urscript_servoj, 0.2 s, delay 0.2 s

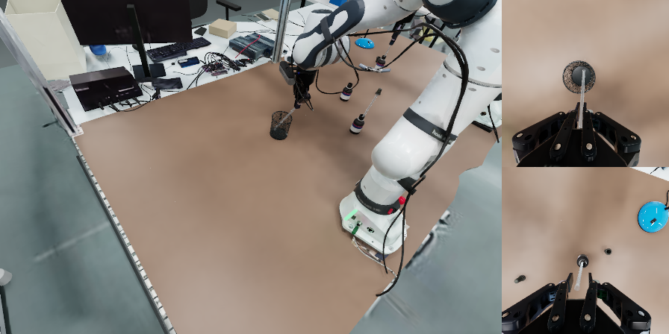R joints -7 5 11 -128 -5 136 -7, 544 -494 188, 5 -4 -100, 27 -96 5, 36. L joints -6 0 -10 -141 0 141 -80, 459 403 147, 0 0 -100, 90 -43 0, 9. Camera -57 1143 755, 46 -46 -76, -63 -77 8
servoj([-0.1198, 0.0931, 0.1954, -2.2381, -0.0937, 2.3684, -0.1302]) # right
rq_move(151) # right
servoj([-0.0990, 0.0045, -0.1787, -2.4653, 0.0009, 2.4679, -1.3945]) # left
rq_move(230) # left

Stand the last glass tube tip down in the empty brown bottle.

servoj([-0.1089, -0.0055, 0.2125, -2.1486, -0.0290, 2.1756, -0.1833]) # right
rq_move(150) # right
servoj([-0.1305, -0.1396, -0.2044, -2.4151, -0.0422, 2.2738, -1.4228]) # left
rq_move(255) # left
